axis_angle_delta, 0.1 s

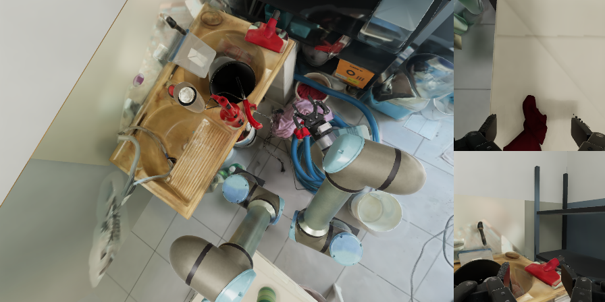R 443 151 427, 57 82 0, 82 -57 0, 65. L -451 108 153, 0 0 -100, -9 -100 0, 88. Camera 108 74 1407, 1 26 -97, 45 -86 -23

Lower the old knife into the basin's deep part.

right position: 0.0 0.0 0.0; rotation: -0.41 0.67 -0.62 0.1; gripper: 6.4
left position: -0.3 0.4 0.3; rotation: -0.51 0.86 -0.06 0.2
